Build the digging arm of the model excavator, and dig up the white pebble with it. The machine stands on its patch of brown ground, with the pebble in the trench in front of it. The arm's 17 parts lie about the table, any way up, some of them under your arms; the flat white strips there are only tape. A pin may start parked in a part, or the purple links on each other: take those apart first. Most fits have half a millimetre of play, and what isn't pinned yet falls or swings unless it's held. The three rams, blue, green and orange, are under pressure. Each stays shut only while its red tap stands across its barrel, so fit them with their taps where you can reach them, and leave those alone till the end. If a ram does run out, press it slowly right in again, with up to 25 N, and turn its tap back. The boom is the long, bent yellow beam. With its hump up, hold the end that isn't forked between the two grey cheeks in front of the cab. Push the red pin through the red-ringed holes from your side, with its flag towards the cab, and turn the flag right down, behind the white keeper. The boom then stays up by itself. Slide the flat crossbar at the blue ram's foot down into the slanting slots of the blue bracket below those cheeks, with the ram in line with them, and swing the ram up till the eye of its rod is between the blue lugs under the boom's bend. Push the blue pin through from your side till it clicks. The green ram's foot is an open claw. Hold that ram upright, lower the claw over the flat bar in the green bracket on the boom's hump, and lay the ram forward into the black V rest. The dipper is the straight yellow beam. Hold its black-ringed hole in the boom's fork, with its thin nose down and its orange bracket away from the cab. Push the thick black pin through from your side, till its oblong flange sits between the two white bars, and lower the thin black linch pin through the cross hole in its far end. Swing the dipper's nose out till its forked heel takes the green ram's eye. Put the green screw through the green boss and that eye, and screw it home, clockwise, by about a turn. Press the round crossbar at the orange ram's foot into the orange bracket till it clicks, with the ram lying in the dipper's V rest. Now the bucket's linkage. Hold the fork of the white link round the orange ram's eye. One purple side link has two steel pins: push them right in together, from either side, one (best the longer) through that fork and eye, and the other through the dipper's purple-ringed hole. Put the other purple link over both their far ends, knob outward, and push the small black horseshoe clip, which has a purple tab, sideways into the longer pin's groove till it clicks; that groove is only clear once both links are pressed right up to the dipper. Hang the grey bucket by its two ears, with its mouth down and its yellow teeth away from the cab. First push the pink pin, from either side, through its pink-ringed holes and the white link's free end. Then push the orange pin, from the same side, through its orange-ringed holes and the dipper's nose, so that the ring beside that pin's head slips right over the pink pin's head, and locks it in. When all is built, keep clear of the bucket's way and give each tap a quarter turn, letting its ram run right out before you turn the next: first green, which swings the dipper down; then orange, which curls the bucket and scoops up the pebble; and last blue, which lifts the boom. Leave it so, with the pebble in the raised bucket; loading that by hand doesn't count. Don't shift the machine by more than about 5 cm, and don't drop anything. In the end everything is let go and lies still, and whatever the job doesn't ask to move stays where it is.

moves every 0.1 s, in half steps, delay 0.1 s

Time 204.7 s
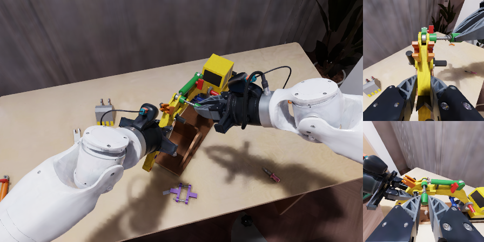C558 R506637342420548536549519585014e625603278 L488652339540564566586500449020e407616241

R498500501
R498502501
R497500503
R497500503
R497500503
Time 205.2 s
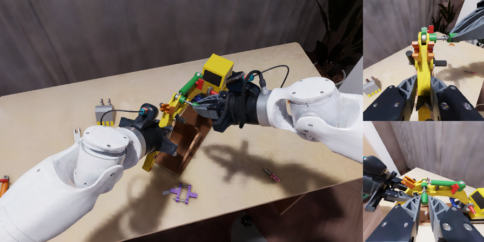C558 R505637343420548536549519585014e624604279 L488652339540564566586500449020e406614242

R495500503 Le495484503
R495500503 Le495482505
hold
R498500501
R498500501
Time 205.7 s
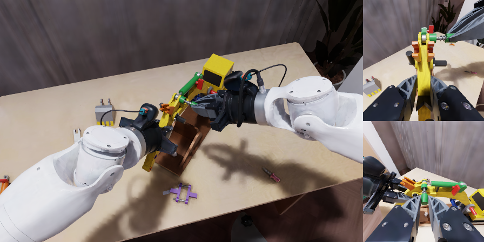C558 R504637343420548536549519585014e623604280 L488652339540564566586500449020e405612242

R495500503
R495500503
R495500503
R495500503
R495500503 Le497488503
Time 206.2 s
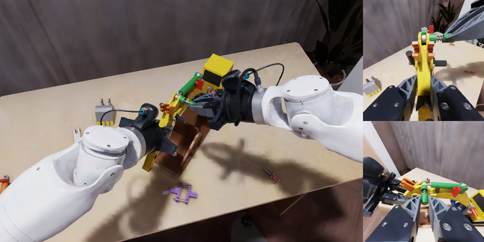C558 R503637344420548536549519585015e622605281 L488652339540564566586500449020e405612242

R495500503 Le497486503
R495500503
R497500503
R498500501
hold
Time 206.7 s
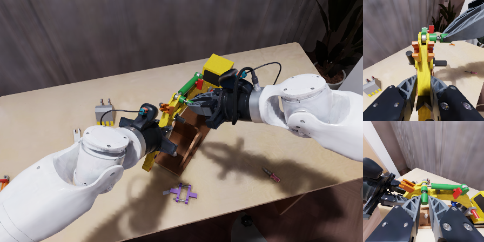C558 R502637345420548536549519585015e621606282 L488652339539564566586500449020e405610243

L500500500
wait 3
R500500500486500509490
R500500500472502516490
R500498500469502517490
R500498500469502517490
R500498502467502519490
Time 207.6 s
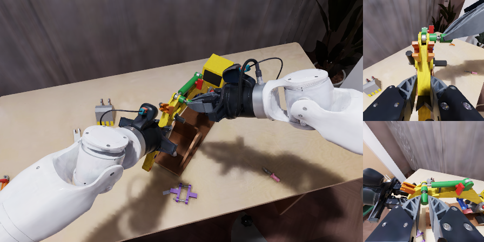C558 R502637344415545526546543578015e621607282 L488652339539564566586500449020e405610242

R500500502469502519490
R500500502469500519490
R500500500469500519490
R500500502469502519490
R500500502469500519490
